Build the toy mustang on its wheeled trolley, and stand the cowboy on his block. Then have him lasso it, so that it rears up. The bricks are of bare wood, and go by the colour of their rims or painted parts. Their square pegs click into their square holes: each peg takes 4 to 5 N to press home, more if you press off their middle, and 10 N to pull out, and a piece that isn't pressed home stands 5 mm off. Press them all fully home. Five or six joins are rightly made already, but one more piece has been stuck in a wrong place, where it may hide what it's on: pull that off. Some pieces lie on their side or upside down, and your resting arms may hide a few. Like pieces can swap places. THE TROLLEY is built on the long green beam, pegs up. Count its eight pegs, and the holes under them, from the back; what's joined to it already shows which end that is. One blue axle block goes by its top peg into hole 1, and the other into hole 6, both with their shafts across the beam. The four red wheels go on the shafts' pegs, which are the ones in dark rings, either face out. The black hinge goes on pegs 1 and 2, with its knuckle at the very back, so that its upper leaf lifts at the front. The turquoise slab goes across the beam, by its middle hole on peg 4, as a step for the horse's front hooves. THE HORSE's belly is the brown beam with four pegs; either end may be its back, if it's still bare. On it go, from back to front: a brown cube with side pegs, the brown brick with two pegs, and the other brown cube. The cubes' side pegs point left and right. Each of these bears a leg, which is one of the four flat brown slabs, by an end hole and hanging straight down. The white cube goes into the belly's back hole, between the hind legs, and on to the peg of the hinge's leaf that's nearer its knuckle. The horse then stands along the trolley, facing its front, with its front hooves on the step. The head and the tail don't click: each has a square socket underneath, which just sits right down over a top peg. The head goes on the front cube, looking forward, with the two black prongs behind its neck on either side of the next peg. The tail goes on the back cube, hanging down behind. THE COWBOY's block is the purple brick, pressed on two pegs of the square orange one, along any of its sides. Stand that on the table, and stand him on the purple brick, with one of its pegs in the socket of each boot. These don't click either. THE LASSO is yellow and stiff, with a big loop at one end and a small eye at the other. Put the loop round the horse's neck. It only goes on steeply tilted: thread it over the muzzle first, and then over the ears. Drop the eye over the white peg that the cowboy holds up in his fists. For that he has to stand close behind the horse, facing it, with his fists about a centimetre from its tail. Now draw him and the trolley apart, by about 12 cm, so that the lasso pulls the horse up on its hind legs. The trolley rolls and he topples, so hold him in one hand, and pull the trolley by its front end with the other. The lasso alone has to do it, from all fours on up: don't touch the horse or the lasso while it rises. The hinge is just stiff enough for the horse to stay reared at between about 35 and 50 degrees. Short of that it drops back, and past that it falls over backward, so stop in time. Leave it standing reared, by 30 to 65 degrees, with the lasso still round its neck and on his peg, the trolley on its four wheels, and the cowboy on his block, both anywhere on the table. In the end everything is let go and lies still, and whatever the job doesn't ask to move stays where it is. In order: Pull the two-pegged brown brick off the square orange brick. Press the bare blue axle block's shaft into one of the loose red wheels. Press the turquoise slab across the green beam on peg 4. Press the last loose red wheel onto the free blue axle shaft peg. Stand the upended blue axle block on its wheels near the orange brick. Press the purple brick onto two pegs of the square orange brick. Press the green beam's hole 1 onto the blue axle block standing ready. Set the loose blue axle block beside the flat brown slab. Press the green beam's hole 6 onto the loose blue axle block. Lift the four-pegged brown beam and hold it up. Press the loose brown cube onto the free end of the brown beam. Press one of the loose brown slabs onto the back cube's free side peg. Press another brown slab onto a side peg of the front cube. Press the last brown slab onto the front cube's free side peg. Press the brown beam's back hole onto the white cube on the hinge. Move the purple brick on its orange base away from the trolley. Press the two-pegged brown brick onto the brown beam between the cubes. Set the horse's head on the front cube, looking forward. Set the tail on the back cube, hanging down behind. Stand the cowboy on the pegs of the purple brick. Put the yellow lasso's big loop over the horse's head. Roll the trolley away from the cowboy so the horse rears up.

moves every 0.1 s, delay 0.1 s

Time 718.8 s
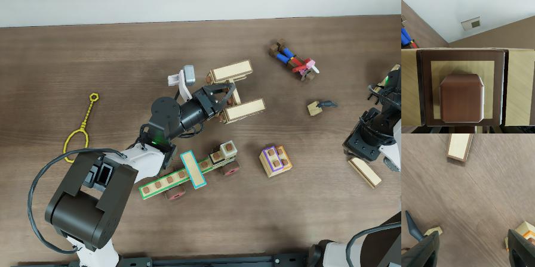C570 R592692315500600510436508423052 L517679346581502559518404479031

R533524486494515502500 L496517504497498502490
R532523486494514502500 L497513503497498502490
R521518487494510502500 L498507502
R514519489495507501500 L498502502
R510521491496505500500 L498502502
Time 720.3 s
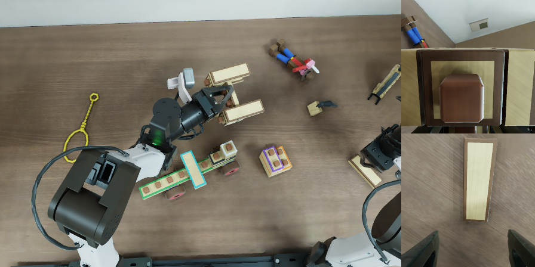C570 R608708312500600505420503440052 L517684347579505561520404482031

R502508491496502500500
R502507491496502500500
R502507491496501500500
R502507491496501500500
R502507491496501500500
R502507491496501500500
R502506491497501500500
R502506491497501500500
R501505492497501500500
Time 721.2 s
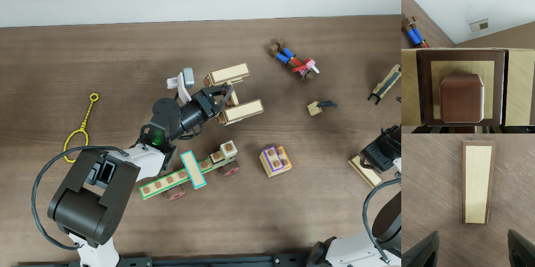C570 R608709311500600504420502441052 L516684347579506561520404482031

R501505493
R501505493
R501505494
R501504494
R501504494
R501504494
R501504494
R501504494
R501504494
R501503495
R501502497
R500502498
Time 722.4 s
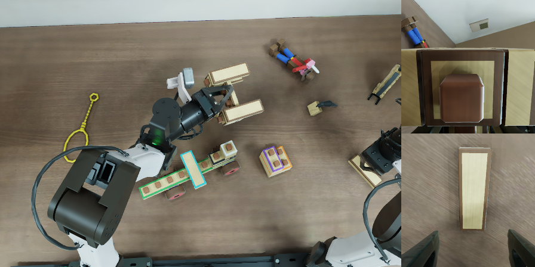C570 R608709310500600502419501441052 L516684347579506561520404482031

R500501498
R500501498
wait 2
R500512499
R501521499
R500520498
R499517497
R500514500
